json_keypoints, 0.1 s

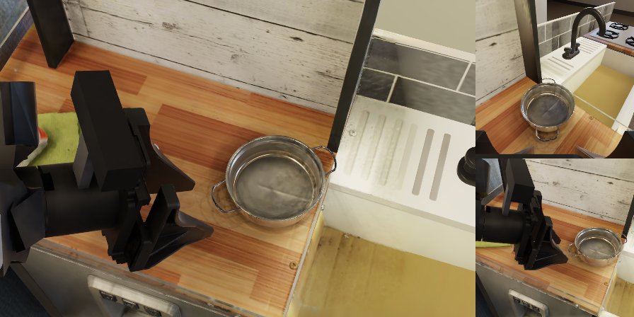R 254 -45 43, 58 -73 -37, -77 -63 4, 50. Camera 15 -171 596, 48 16 -86, 32 -95 0
{"arm": {"points": [184.9, 41.9, 87.7, 281.3, -23.1, 41.6, 227.0, -67.5, 44.2]}}

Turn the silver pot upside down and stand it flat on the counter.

{"arm": {"points": [185.3, 43.0, 83.1, 288.6, -21.3, 54.5, 235.9, -67.9, 55.1]}}
